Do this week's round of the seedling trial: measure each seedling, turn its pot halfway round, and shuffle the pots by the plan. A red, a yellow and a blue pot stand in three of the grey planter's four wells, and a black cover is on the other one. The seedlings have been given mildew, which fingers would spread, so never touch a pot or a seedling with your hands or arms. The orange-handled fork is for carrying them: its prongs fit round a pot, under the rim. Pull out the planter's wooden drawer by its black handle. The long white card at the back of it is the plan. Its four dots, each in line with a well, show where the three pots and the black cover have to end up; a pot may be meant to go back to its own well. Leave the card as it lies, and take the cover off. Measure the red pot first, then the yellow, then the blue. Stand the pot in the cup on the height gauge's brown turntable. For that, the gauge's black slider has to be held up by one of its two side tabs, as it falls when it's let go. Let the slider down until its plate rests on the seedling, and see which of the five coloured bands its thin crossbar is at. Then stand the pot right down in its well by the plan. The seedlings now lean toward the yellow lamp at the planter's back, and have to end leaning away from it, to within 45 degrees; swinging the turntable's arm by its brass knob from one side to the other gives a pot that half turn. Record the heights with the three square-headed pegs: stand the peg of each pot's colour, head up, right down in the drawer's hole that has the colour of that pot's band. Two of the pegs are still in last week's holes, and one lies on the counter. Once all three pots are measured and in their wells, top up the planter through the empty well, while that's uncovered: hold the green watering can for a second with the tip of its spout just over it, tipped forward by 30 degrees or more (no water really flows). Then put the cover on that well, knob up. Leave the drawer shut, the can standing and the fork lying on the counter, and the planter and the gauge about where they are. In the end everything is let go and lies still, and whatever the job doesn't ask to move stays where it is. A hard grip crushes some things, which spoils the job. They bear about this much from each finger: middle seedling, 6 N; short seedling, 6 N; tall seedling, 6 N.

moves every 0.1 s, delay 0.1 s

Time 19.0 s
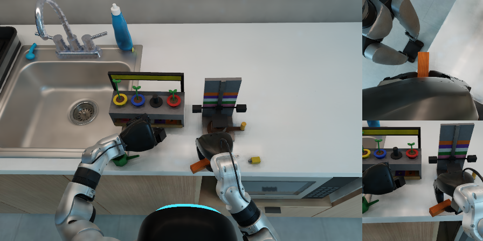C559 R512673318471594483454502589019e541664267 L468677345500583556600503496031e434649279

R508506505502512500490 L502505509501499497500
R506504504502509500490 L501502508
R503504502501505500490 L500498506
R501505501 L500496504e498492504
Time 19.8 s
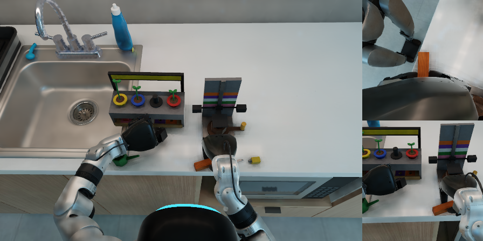C559 R514677320470595488464501593019e540665265 L469679346501582557600501496031e435646281

R499502498 L498496503
R499502498 L499497502
R499502498
R499502498
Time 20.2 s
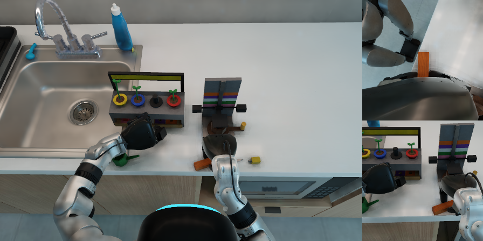C559 R514677320470595488464500593019e540665265 L469678347501582557600500497031e434646281

R499502497
R499502497
R499501498
R499501498
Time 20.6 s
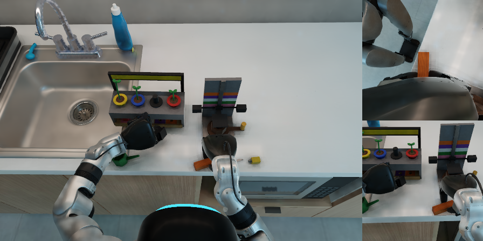C559 R514677320469595489464500593019e540665265 L469678347501582557600501497031e434646281

hold
hold
hold
R500501499500499500525 L498500500500501500490
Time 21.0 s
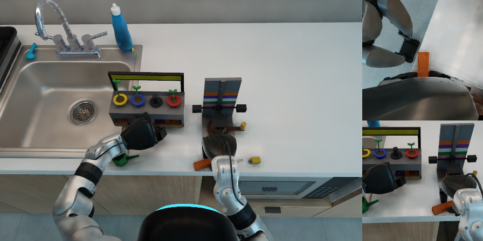C559 R514678320469595489465500594019e539665264 L469678347501582557600501497031e434646281

R500501499500499500525 L497500500500500501490
R500501500500500500520 L496501500500500501480
R501495505503500500513 L497501500500500501484
R501495505503500500509 L499502500500500500490
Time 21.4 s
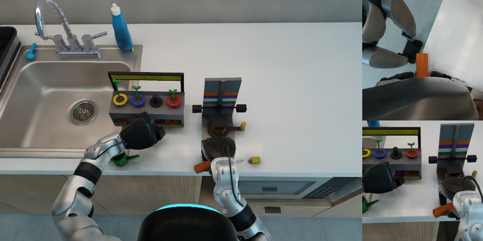C559 R513679319470594485464503593032e539666264 L469678347502582558600501496013e434646281

R501496504502500500507 L499502500
R500497502501500501506 L499502500
R500498501501500501505 L499502500
R500499500501500500505 L499502500
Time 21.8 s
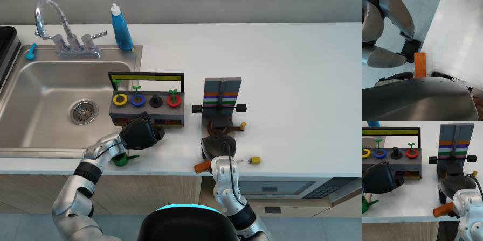C559 R513678320469594487464501593034e539665264 L469678347502582558600500496013e434646281

R500500500500500500505 L499502500
R500500500500500500505 L499502500
R504490501
R507479502
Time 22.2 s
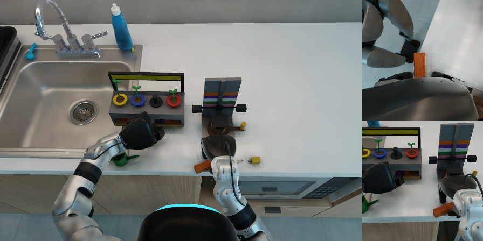C559 R514676320469594487464501593035e541665265 L469678347502582558600500496013e434645281

R520480498498502502500 L499501492495501503500
R531489491496504505500 L499502485491502505500
R530496490496504506500 L499501483491503505500
R531497494496505509500 L500502481489503505500
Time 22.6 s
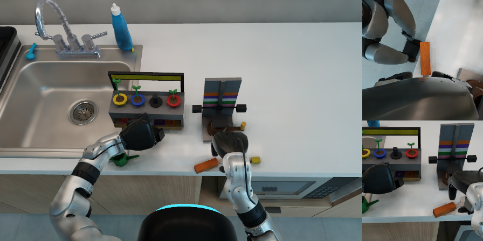C559 R523673318466593486467502594035e545664265 L468678344499585553600505495013e432644281

R535497499495506512500 L500501478488504506500
R531498500495506511500 L500502481489504505500
R527497506494507513540 L501502479488504506500
R527498511493509514540 L501502476487504507500
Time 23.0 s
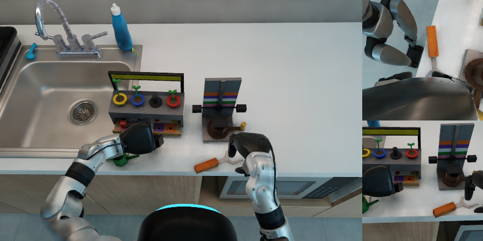C559 R532672318454587483473504596042e551662263 L467677339494589544599511492014e430641279

R531498516491511516540 L501502471485506508500e491485498
R529498517491511517540 L502502470484506508500e493485499
R527498519490511518532 L502503478488505505505
R525499519490511518523 L503502486493503502500
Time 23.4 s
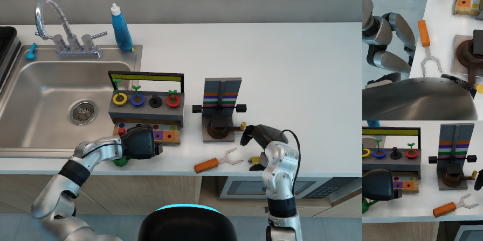C559 R542671324437576482483510598080e553659268 L466677332486594532597519486014e428638279

R522499521490511518515 L504502492496503500500
R520499523491511517510 L504502494497502499500
R511499526492510516508 L504502494497502499500
R504501526492508514506 L504501495498502499500
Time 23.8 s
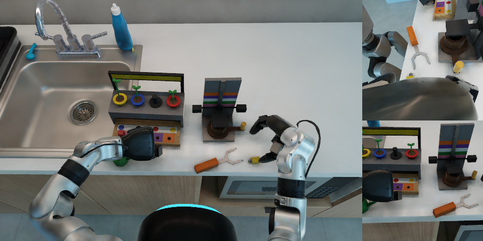C559 R548670334421559484494518598089e553652277 L466677331486594531597520485014e427637279

R498501523493506512505 L504501495498502499500
R498502514495504508505 L504501496
R496502511497503505505 L504501496
R495499510499502503500 L503501497
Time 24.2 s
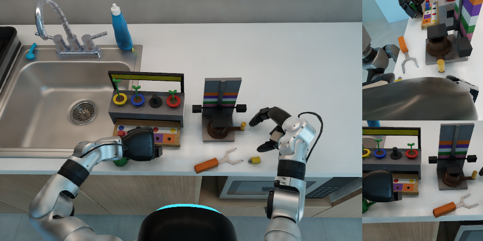C559 R546671339415551485497524597090e552647283 L467677330486594530597519485014e427637279

R493497511500501503500 L503501498
R494498509500501503500 L502501498
R494498509 L502501498
R495497509500501502500 L502501499
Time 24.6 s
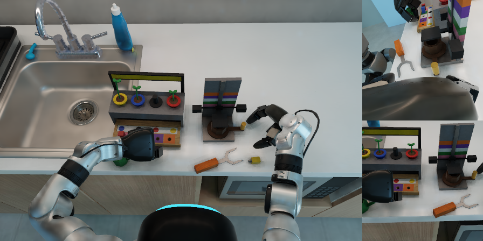C559 R545671342414548486498525597090e550645286 L467677330486594530597519484014e427637279

R495496509499501502500 L502501499
R495497507
R497498505
R498498503
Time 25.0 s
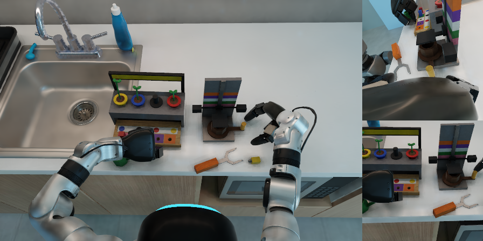C559 R544671344413547486499527596090e550643287 L467677330487594530597519484014e427637279

R499496502
R499495502
R499495502
R499495502
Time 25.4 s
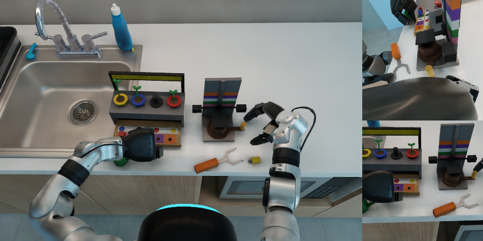C559 R543671344413547486498526596090e549642288 L467677330487595530597519484014e427637279

R499496502
R500497501
hold
hold
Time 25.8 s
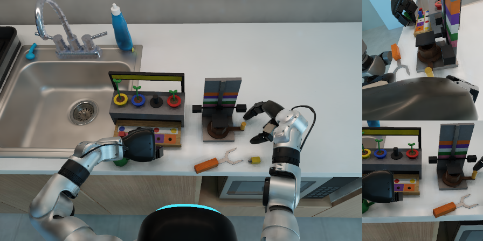C559 R543670345413547486498526597090e549642288 L467677330487595530597519484014e427637279

hold
L500501500500500500520
L500501500500500500520
L498500501500499500514
L495496506502497500509
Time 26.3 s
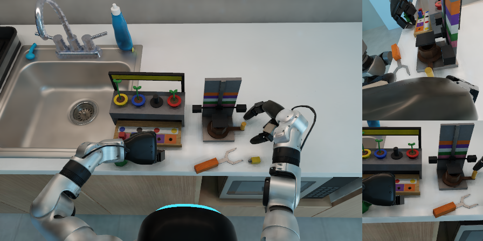C559 R543670345413547486498526597090e549642288 L468679328488596527596518480022e428637279

L495496506502497500507
L496496505502497500506
L497497504502498500505
L498498502501499500505
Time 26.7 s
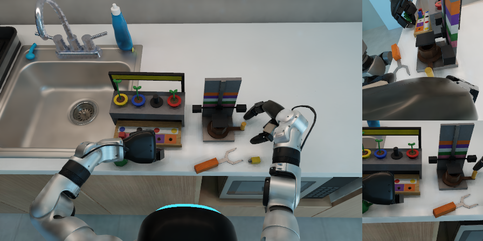C559 R543670345413547486498526597090e549642288 L468678329487595528597518483024e427637279

L501487498501500500505
L503475495502500500505
L507463500506496496505
L510457508511492492500
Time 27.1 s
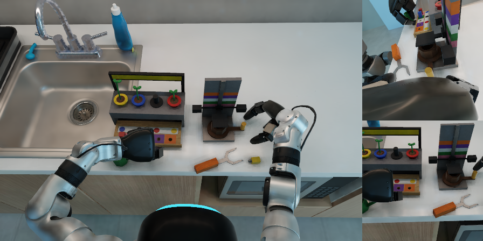C559 R543670345413547486498526597090e549642288 L468670329488594532598517487025e426635278

L512457517515489489500
L512459521516487488500
L511466528516487489500
L509472533515488490500
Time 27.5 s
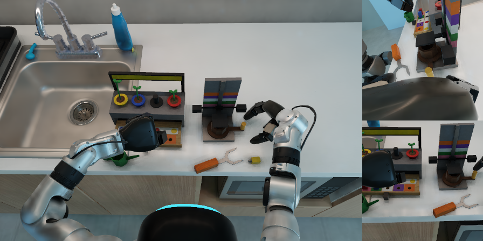C559 R543670345413547486498526597090e549642288 L472658336494589545600506501025e426635278

L505482528511491493500
L501488531511491495500
L502492532510492496500
L503493533510492496500
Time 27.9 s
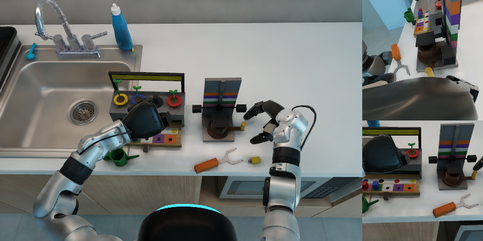C559 R543670345413547486498526597090e549642288 L475653346498584555599495511025e430638281

L501496526508493498500
L500497521507495498500
L501497518506496499500
L501497515505497499500
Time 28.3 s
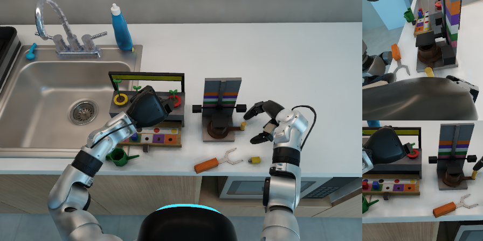C559 R543670345413547486498526597090e549642288 L476653355498579561598489518025e435640285

L502497512504497500500
L502497510504498500500
L503497510504499500500
L502497510504499501500
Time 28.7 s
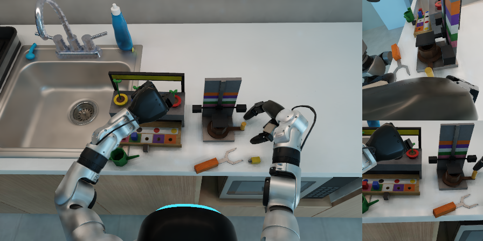C559 R543670345413547486498526597090e549642288 L476653358497578562597487520025e437640287

L502496510504499501500
L502497506503499501500
L502497503
L502497501
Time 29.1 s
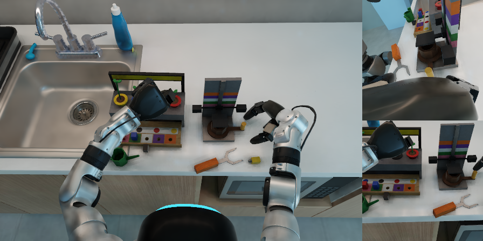C559 R543670345413547486498526597090e549642288 L476652360497577564596486522025e438640288

L502498501
L502498501
L502498501
L502498500
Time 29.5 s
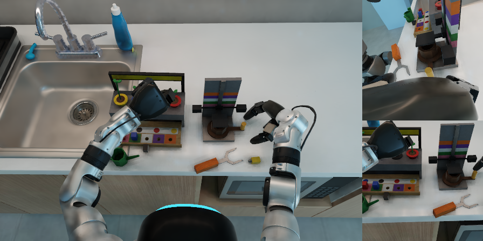C559 R543670345413547486498526597091e549642288 L476652360496576564597486522025e438640288

L502498500
L502498500
L502499500
hold
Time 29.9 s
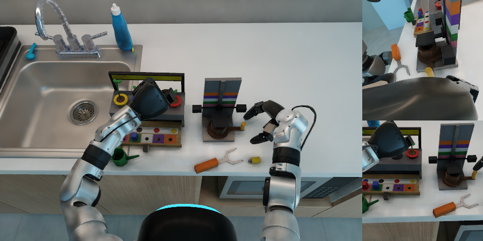C559 R543670345413547486498526597091e549642288 L477652360496576565597487521025e439640288

hold
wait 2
L500505502
L499511504
L498514506
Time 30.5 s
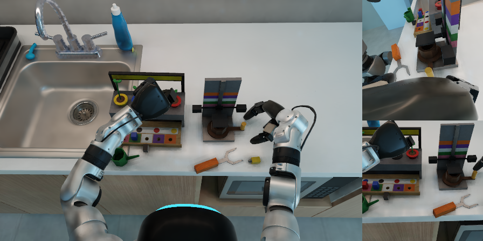C559 R543670345413547486498526597091e549642288 L478653360497576565597486521025e439640289

L497514506
L497511504
L498508503
L498504502
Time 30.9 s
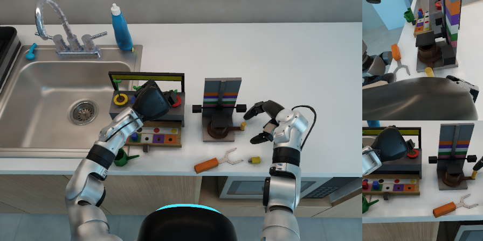C559 R543670345413547486498526597091e549642288 L477657362497576565597486521025e441641289

L499503501
L499501501500500500479
L499501501500500500479
L499501500500500500485
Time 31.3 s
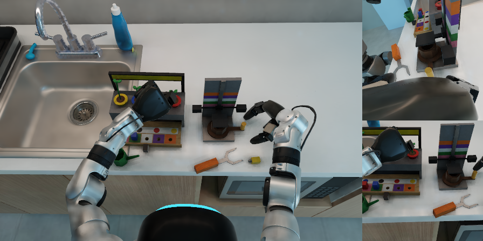C559 R543670345413547486498526597091e549642288 L477657362497576565597486521016e441641289

L499501500500500500493
L499501500500500500493
L500500500500500500493
L499492497
L499483494
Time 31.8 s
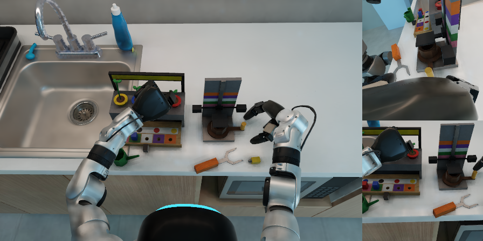C559 R543670345413547486498526597091e549642288 L476657362496576565597487522015e440641289

L503480480
L506483468499500499490
L509486464
L512491463500501500490
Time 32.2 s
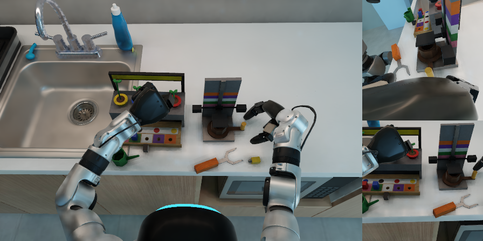C559 R543670345413547486498526597091e549642288 L477652354493576565597490522015e435642285

L512497461
L512502458500500501490
L508499473
L509502475501500501490
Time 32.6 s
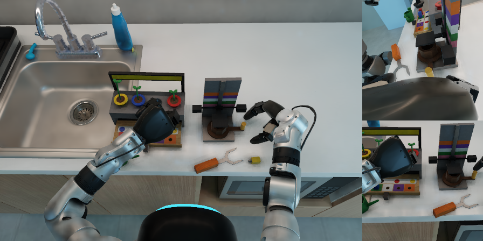C559 R543670345413547486498526597091e549642288 L481653341493577564597491521015e431645278

L508509472500500502490
L511515464499500503490
L509510474
L510513476501500502490
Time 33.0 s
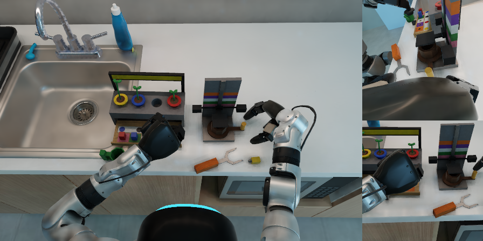C559 R543670345413547486498526597091e549642288 L484656331491577563597494522015e430648274

L511520475500500503490
L512525472499501503490
L509517480
L506517490
